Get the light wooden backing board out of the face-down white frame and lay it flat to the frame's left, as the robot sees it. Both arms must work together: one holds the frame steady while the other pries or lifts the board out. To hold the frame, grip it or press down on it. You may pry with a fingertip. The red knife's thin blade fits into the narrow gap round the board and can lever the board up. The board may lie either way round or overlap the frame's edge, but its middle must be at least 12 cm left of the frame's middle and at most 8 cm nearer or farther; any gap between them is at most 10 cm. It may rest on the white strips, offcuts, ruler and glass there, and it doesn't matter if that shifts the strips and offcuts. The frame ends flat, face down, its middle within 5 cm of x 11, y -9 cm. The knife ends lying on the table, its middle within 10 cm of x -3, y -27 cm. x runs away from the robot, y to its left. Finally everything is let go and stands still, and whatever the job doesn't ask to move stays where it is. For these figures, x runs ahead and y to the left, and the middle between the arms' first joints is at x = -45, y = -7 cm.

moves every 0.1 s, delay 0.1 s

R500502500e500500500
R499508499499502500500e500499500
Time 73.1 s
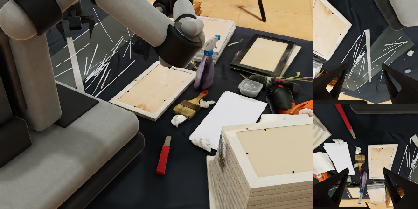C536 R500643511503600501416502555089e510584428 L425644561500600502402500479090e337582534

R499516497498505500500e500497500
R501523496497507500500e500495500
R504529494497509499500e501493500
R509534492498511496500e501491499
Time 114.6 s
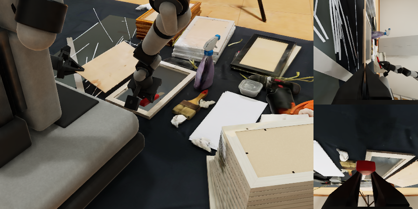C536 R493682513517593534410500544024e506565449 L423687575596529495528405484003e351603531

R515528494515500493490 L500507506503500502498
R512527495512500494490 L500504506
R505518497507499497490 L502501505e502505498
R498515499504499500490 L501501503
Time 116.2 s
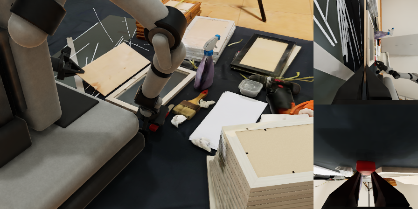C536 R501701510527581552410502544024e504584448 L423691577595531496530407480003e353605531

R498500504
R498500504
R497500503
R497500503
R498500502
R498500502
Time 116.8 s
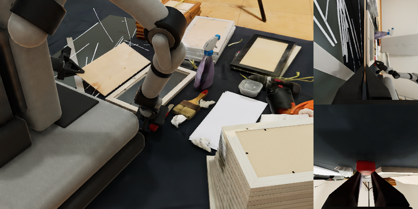C536 R500702510526581552410501544024e503584448 L423691577595531496530407480003e353605531

R498500502
R499500502
hold
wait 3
R500500500500500500514 L500500500500500500534
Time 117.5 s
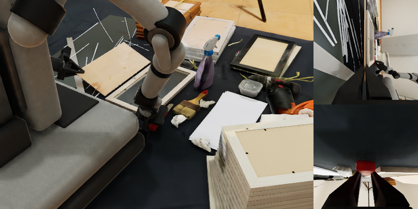C536 R500702511526581553410501543024e503584448 L423691577595531496530407480003e353605531

R500500500500500500513 L500500500500500500534
R500500500500500500512 L500500500500500501526
L500500500500500501506
hold
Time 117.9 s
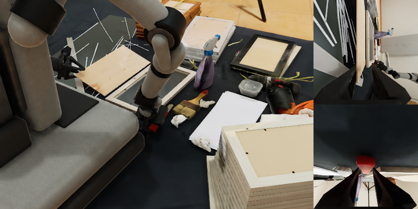C536 R500702511526581553410501543036e503584448 L423691577595531496530407480036e353605531

hold
hold
L500503499502500503500
L500504499503500505500
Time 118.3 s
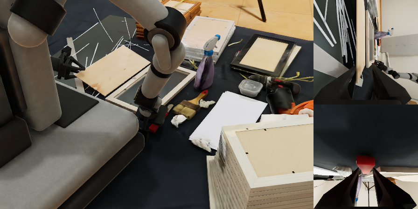C536 R500702511526581553410501543036e503584448 L423690577595532496530407480036e353605531

R500496500 L499506500506500508500
R500492500 L497510499508500511500
R501484499 L497510499509500512500
R504477498 L496510500508500512500
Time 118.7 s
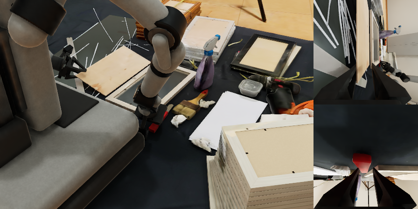C536 R499700512525581554410499543036e504582448 L424693578590543499541413472036e350603530

R507471496495501500500 L495508502507500511500
R507468495492501502500 L493507503507500509500
R507463498492501503500 L490505506504500505500
R507463497491501503500 L487504509502499502500
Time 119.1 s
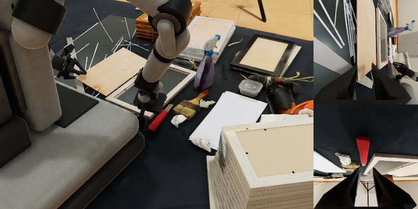C536 R498689512522585549409499542036e506572446 L422695578584554503552422465036e348602530

R506471496492501502500 L483502510
R505478497494501501500 L484499510
R504489496497501500500 L481489511
R503495497 L481484508
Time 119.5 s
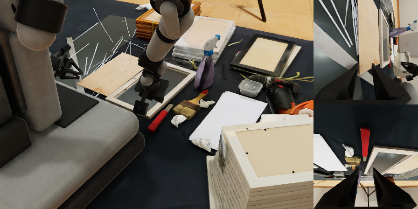C536 R499679511519589541409500542036e507562444 L417696580583555504553423465036e347601530

R503499497 L485481507
R502499497 L489485505
R503499497 L492490503
R502499497 L494492501
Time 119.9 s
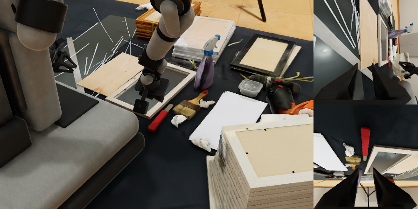C536 R499678511519589541409500543036e507561444 L411690584583556506554424464036e343595531

R502499497 L496492500
R503499497 L496492499
R503499498 L495493500
R502499497 L495494500
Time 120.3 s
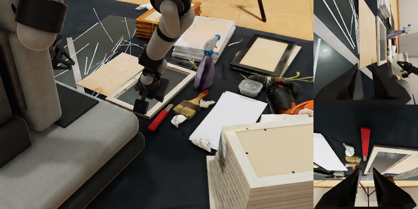C536 R499678511519589541409500543036e507561444 L410687584583555505554423464036e341593531

R502499497 L495494500
R502499497 L496494500
R503499497 L497497499
R502499497
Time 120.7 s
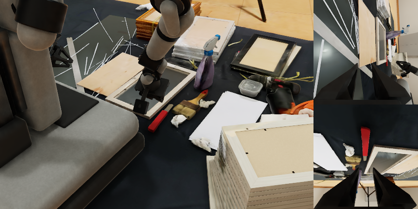C536 R499678511519589541409500543036e507561444 L408684585583556506554424464036e340591532

R502499498
R502499498
R502499497
R502499497
R502499498
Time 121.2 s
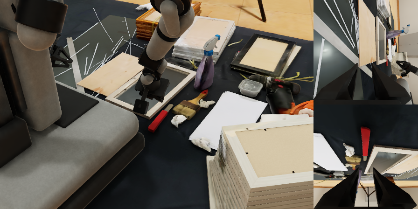C536 R499678511519589541410500543036e507561444 L408684584583556505554424464036e339590532

R502499498
R502499497
R502500497
R502499497
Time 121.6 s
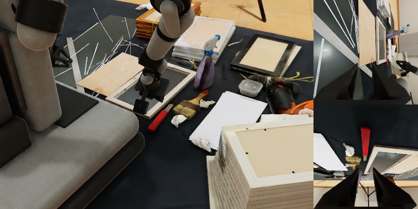C536 R499678511519589541410500543036e507561444 L408684584583556505554424464036e339590532

R502499497
R502499497
R502499498
R502499497
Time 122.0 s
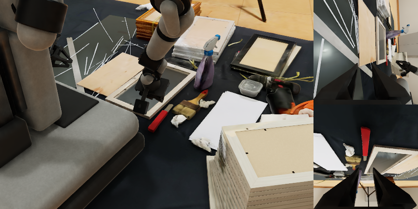C536 R499678511519589541410500543036e507561444 L408684584583556505554423464036e339590532

R502499498
R502499498
R502499499
R502499499
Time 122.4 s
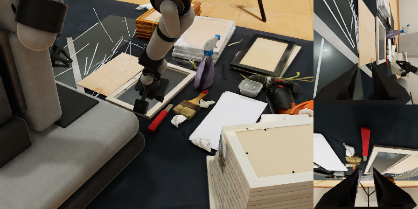C536 R499678511519589541410500543036e507561444 L408684584583556505554423464036e339590532

R502499499
R502500499
hold
hold
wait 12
done
